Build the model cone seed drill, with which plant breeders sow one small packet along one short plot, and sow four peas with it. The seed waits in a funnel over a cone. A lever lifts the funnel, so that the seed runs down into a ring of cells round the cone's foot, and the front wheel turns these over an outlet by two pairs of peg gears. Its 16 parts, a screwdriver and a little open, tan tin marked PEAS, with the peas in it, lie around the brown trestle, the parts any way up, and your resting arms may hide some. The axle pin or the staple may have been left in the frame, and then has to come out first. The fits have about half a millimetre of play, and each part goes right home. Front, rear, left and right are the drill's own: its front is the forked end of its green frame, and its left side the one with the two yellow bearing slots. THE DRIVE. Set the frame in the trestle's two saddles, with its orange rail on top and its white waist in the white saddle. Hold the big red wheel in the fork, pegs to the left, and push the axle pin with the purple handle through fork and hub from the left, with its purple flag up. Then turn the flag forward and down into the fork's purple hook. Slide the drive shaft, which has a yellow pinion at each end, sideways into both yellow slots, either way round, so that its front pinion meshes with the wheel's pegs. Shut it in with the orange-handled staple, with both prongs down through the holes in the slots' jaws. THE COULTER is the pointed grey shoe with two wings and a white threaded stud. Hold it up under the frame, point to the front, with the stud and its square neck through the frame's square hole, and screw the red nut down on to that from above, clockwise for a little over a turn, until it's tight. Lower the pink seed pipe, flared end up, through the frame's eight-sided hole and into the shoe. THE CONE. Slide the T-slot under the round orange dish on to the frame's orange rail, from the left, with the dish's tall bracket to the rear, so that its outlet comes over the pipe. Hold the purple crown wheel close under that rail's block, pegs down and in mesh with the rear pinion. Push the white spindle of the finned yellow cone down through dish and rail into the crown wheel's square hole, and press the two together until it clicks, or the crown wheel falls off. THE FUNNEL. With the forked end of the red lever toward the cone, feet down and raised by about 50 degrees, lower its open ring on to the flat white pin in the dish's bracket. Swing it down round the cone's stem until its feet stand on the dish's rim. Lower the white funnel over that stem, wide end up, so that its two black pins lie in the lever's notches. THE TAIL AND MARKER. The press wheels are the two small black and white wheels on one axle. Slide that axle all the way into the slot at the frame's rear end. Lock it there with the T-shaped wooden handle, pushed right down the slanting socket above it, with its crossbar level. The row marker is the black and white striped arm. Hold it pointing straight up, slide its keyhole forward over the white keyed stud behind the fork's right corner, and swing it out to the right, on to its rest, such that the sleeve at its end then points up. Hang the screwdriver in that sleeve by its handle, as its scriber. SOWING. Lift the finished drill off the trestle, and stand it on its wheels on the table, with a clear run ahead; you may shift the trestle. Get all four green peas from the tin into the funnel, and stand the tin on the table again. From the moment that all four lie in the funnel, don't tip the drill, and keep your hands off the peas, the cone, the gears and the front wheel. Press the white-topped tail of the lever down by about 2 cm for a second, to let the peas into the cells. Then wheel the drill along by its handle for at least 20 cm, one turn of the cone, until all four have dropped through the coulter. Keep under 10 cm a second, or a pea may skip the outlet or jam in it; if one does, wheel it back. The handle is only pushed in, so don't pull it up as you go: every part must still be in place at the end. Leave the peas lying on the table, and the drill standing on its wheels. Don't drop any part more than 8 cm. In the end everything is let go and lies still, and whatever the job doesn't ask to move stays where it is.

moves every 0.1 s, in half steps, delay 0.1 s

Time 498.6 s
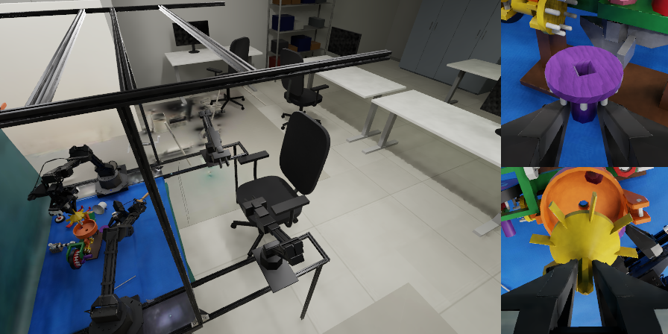C539 R294725435500600501497499600009 L305777445426528439437502578018

L486458493505498504490
L490454498505498504490
L493454501505498504490
L495452502506498505490
